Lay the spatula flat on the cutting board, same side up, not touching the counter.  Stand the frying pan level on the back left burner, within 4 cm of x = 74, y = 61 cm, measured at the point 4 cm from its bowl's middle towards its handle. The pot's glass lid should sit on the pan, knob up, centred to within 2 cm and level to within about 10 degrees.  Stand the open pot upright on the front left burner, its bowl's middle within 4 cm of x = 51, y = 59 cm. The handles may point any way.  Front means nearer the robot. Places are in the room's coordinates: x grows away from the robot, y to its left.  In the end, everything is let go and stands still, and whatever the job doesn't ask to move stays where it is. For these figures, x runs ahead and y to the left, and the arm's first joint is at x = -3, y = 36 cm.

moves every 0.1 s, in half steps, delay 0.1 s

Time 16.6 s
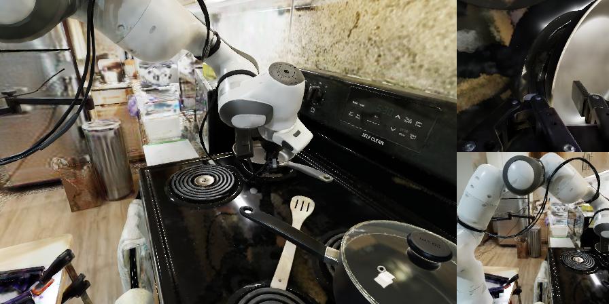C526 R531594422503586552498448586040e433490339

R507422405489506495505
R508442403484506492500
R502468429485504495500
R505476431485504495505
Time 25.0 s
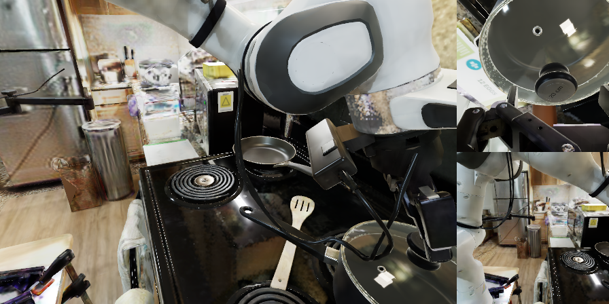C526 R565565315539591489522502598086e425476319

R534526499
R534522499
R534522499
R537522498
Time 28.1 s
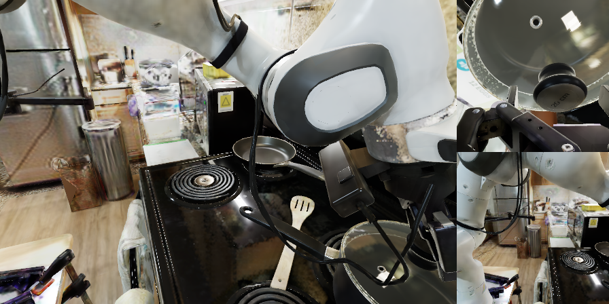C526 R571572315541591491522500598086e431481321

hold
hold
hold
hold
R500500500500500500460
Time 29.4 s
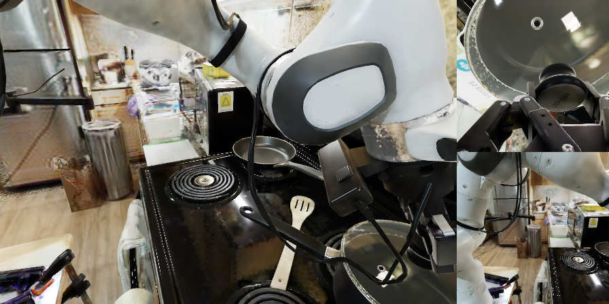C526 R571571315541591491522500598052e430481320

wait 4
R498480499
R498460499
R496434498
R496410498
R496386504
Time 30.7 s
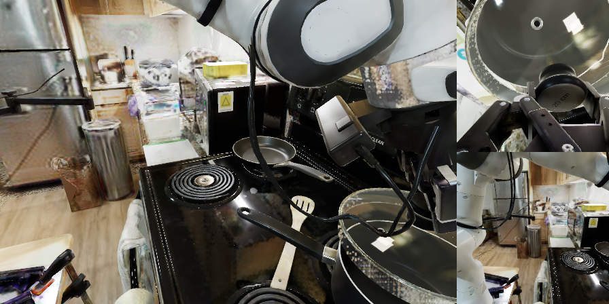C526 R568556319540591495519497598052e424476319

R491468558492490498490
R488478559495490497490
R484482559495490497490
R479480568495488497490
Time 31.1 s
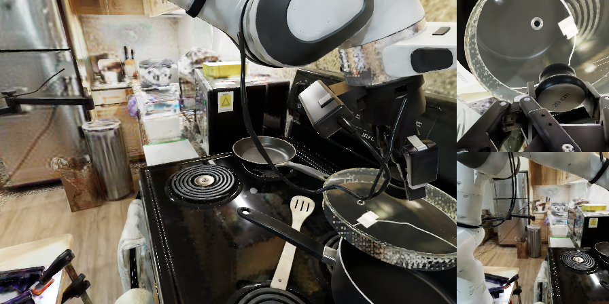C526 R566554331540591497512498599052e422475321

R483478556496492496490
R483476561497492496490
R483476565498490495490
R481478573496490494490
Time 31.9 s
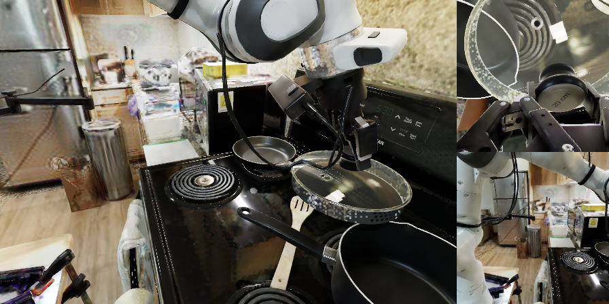C526 R558555354539592502498499600052e419474324

R491476558497494492490
R491476563499492493490
R492476565499492493490
R489478575499490493490
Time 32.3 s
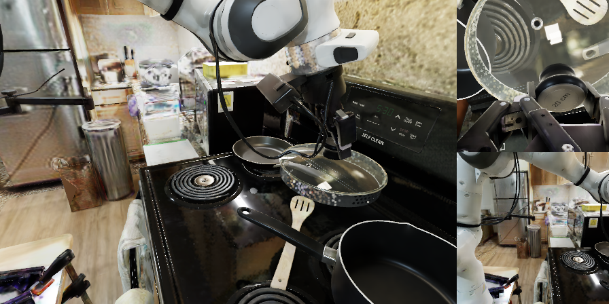C526 R554556366538592504491499600052e418474326

R495476560497492492490
R495476564498492490490
R497478568498492490490
R496478579498490490490
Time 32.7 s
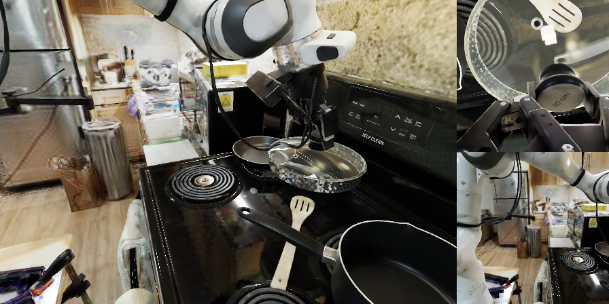C526 R550556377538592507484499599052e417474328

R502478564498494490490
R504480567498492490490
R506480572498492490490
R508480582500490491490
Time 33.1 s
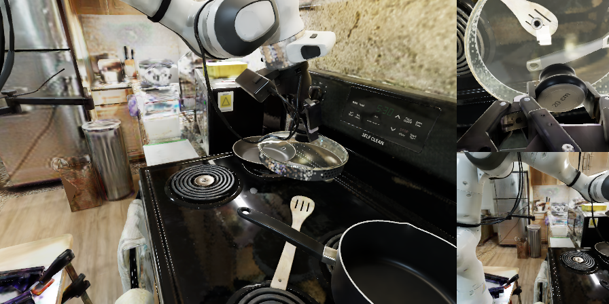C526 R545556388537592510477499597052e416474330

R514480570500494491490
R518482576498492490490
R518484581498492490490
R515484590498490490490
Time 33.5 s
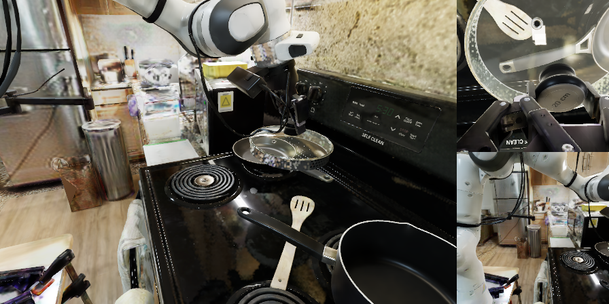C526 R541556399537592513471498596052e416475332

R520484575498492490490
R520486577497492492490
R518490581497492492490
R516492589497490492490
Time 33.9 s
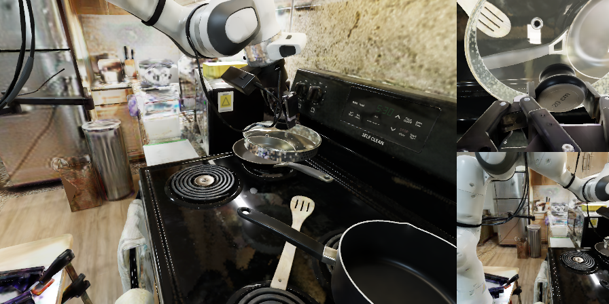C526 R538557410536592515465498594052e416476335

R519492574497492492490
R516498575497490492490
R514502579497490492490
R512506587497488492490
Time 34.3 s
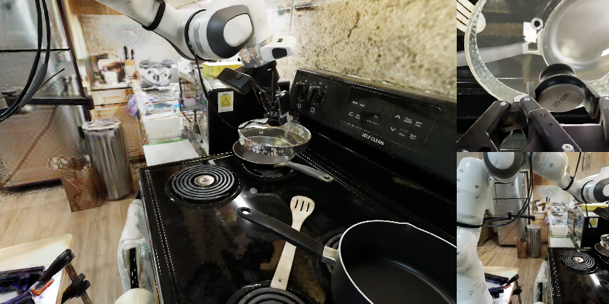C526 R535559422535592518459498591052e418479339

R517502573499490493490
R520506572499490493490
R523508565499490493490
R522508563500490491490
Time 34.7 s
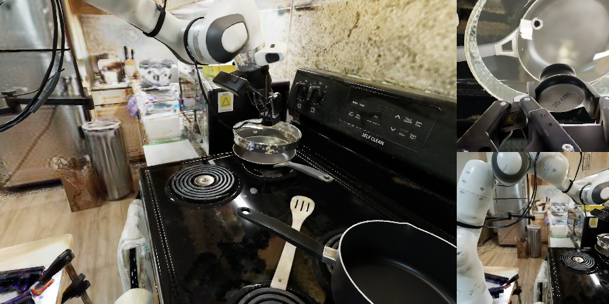C526 R531563432534592520454498589052e419482343

R522508558500492491490
R522504554500492491490
R528496543500496491490
R530492538500496491490
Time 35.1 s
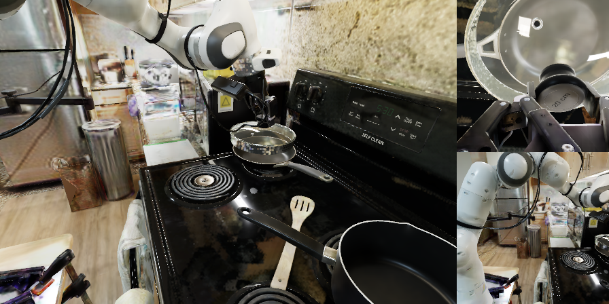C526 R529567438532592521449498586052e421485346

R531490531503496490490
R529492530502498492490
R529494530502498492490
R529494532502498492490
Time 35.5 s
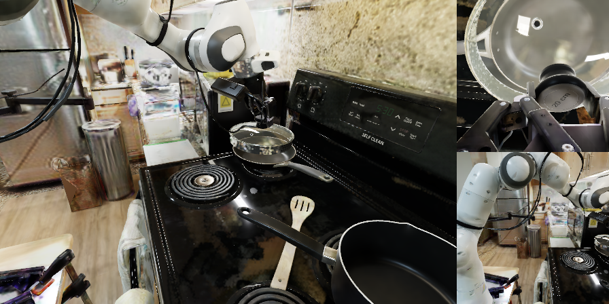C526 R529568441532592521448499585052e422486348

R528494534502498492490
R528490530502498492490
R530488524503498490490
R530484520503500490490
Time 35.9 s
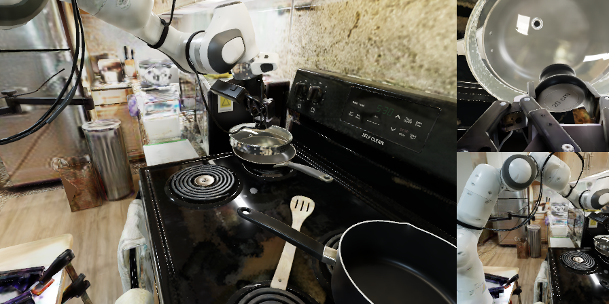C526 R528570443532592522446499584052e422487349

R531484518502500492490
R530484515502500492490
R530484515502500492490
R527486513502500492490
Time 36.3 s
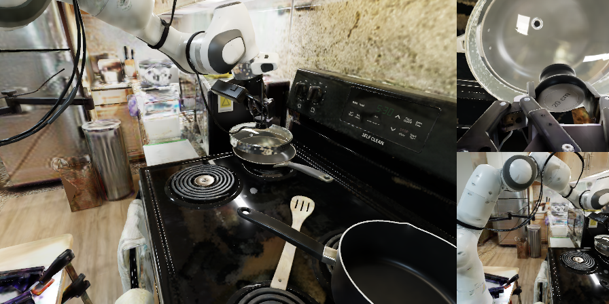C526 R529569444532592522446499584052e423488349

R522490509501502494490
R516494504
R510498498
R504498497
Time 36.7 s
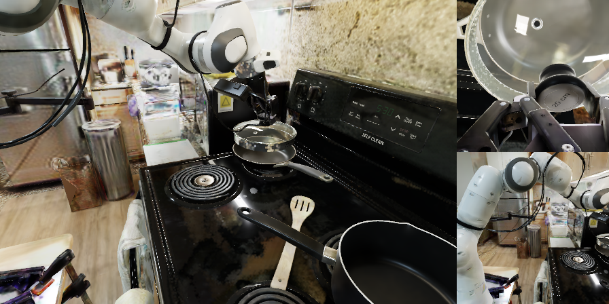C526 R532568446535591523445500584052e424489350

hold
hold
hold
hold
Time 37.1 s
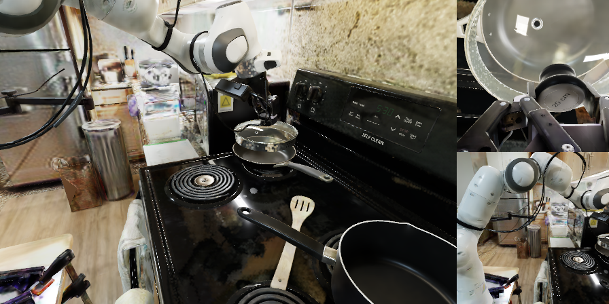C526 R533568446535591523446500584052e424489350

R498512504496500503490
R500526509493500505490
R500534509491500509490
R498540508490500511490
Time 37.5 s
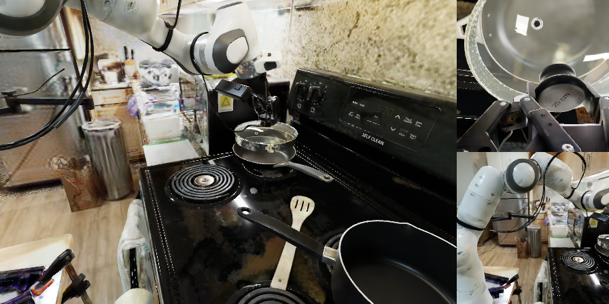C526 R533569446535591522447500585052e425490351

R499536506492500507490
R497528505495500506490
R496522504496500504490
R495516502
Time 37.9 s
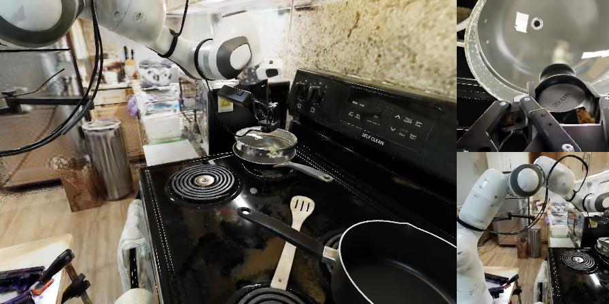C526 R533575447533592520447501585052e426494353

R493514501
R493512501
R495510502
R496510503
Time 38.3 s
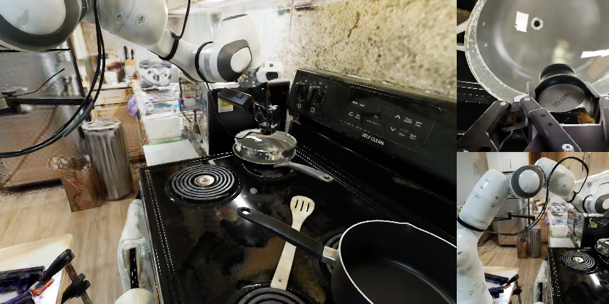C526 R533576447532593519447501585052e427494353

R496508503
R498508504
R496508503
R496508503
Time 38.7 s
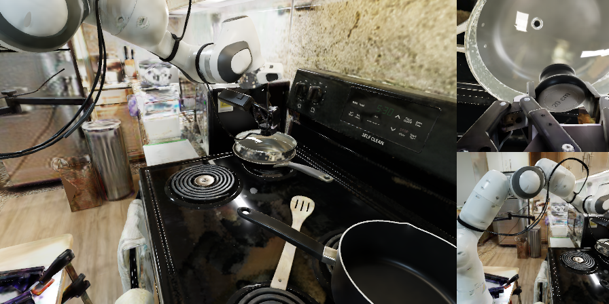C526 R533577447532593519447501585052e427495354

R495510502500498500490
R496510500503498499490
R494512499504498497490
R490514497504500496490
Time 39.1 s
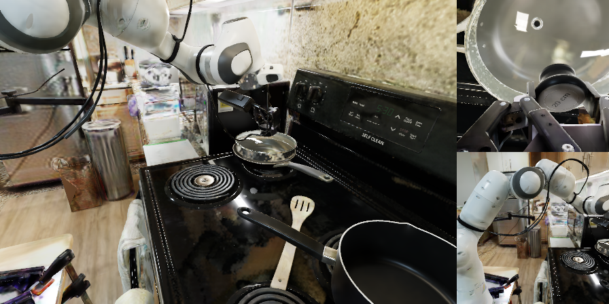C526 R534578448533592520447501584052e427495354

R487516494504500496490
R487516491504500496490
R486512488
R485508486
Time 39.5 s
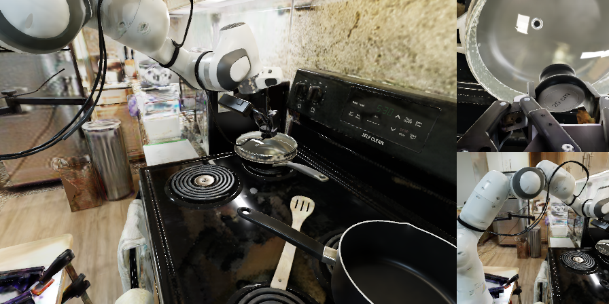C526 R534580449535591522447500584052e427495354

R485504486500500500522
R483504485499500502522
R484504483499500502522
R482508482496500503515
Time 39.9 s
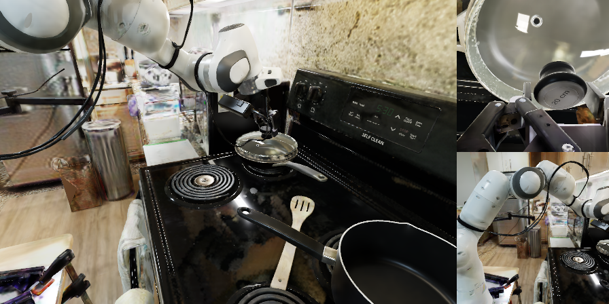C526 R535579449537590524447500585064e427495354

R480514481496500503506
R483516485
R487514489
R494508495
